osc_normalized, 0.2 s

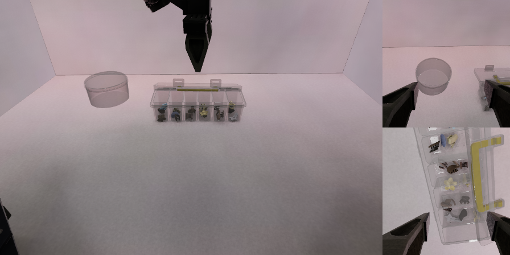R 420 -4 159, 1 -1 -100, 99 -14 1, 58. L 270 268 335, 90 -12 -42, -9 -99 10, 69. Camera -101 11 337, 81 1 -59, 1 -100 -1

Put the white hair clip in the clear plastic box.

[-0.003, 0.036, 0.026, -0.002, 0.009, 0.124, -0.74, 0.000, 0.000, 0.000, 0.000, 0.000, 0.000, -1.00]
